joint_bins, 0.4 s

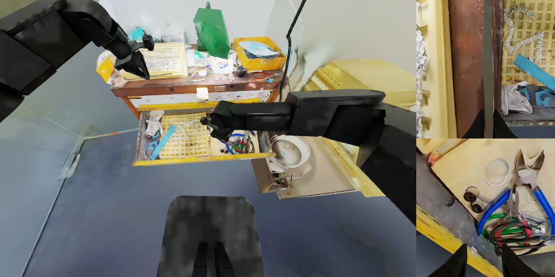R joints -64 19 96 -95 -62 -20 89, 494 -50 114, 0 -19 -98, 87 -48 10, 29. L joints 77 -43 -67 64 71 -67 -72, 652 267 310, 18 -29 -94, -98 -10 -16, 7. Torso joints 109. Base. Camera 219 21 567, 52 1 -85, 2 -100 0

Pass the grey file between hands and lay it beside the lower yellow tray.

119 100 174 151 121 113 128 76 125 132 126 120 96 123 149 0 128 128 128 128
